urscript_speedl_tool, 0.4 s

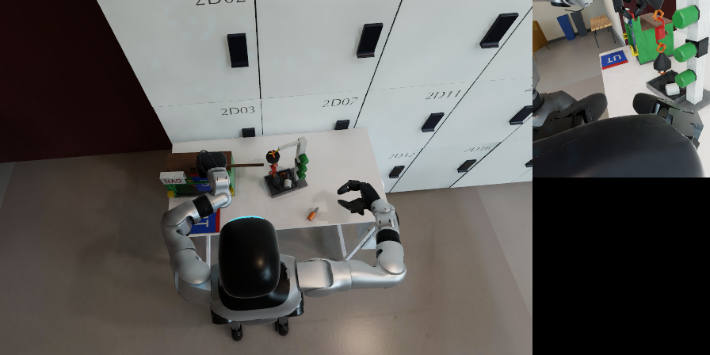R 214 942 410, -97 23 5, 10 23 97, 27, tips -15 68 127, -16 102 124, -50 44 58. L -189 932 491, -17 98 -2, -4 1 100, 4, tips 6 79 119, 8 89 125, 46 41 54. Camera 1085, -2 89 46, 100 2 0

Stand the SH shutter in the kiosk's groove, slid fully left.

speedl(in_tool([0.000, 0.000, 0.000, 0.00, 0.00, 0.00]), a=5) # right
rq_move(164) # right
set_thumb([0.000, 0.000, 0.000]) # right
set_index([0.000, 0.000, 0.000]) # right
set_middle([0.000, 0.000, 0.000]) # right
speedl(in_tool([-0.005, 0.000, 0.023, 0.00, 0.00, 0.00]), a=5) # left
rq_move(255) # left
set_thumb([0.000, 0.000, 0.000]) # left
set_index([0.000, 0.000, 0.000]) # left
set_middle([0.000, 0.000, 0.000]) # left
